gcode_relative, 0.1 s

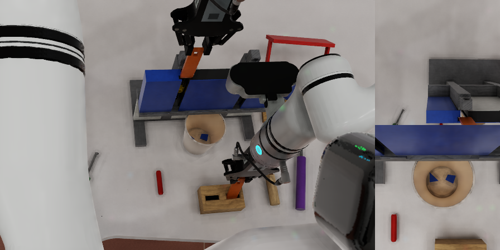R 229 -49 92, 2 0 -100, 5 -100 0, 18. L 352 55 297, 0 0 -100, 5 -100 0, 18. Camera -2 201 860, 38 -20 -90, -8 -98 18

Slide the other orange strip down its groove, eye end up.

T1 G91 G1 X0.0 Y0.0 Z0.0 A0.0 B0.0 C0.0 S0.0
T2 G91 G1 X-0.1 Y-0.2 Z-0.6 A0.0 B0.0 C0.0 S0.0
